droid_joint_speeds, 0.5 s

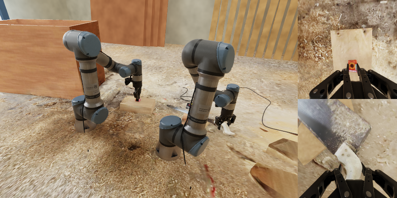R joints -112 -103 -129 -39 90 -56, 358 -589 12, 0 -1 -100, 57 -82 0, 64. L joints -103 -91 -127 -52 90 -112, 373 78 88, 0 0 -100, 99 14 0, 28. Camera -758 -504 791, 80 34 -48, 39 -92 0

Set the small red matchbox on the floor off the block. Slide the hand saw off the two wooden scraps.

[-0.01, 0.05, 0.02, -0.07, 0.00, -0.01, 0.73, 0.00, 0.05, 0.05, -0.10, 0.00, 0.00, 0.68]
